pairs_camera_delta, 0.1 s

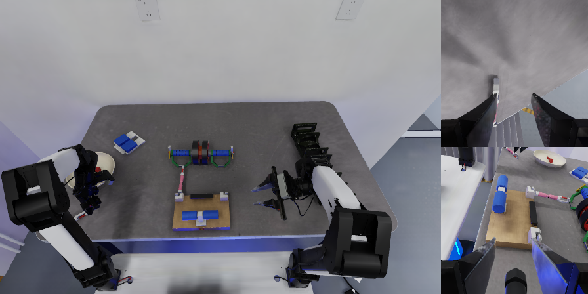R 117 164 715, -88 29 38, -5 -85 53, 38. L -493 230 804, -23 85 47, 70 48 -53, 39. Camera 815, 0 -64 -76

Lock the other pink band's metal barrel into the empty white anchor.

R: position x=+0 y=+0 z=+0 grip=+1 | L: position x=-25 y=+4 z=-5 rotation rx=+1.0 ry=+0.8 rz=+5.3 grip=+1
